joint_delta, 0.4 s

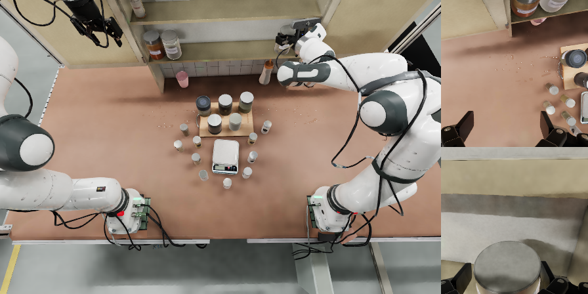R joints 14 24 5 -113 17 206 -14, 783 -310 368, 91 20 -35, 21 -98 0, 84. L joints 3 -3 -13 -85 -1 83 -1, 523 439 533, 2 -3 -100, -15 -99 2, 85. Camera -92 24 1048, 36 1 -93, -1 -100 -1

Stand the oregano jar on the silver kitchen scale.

R469398534352486529520501
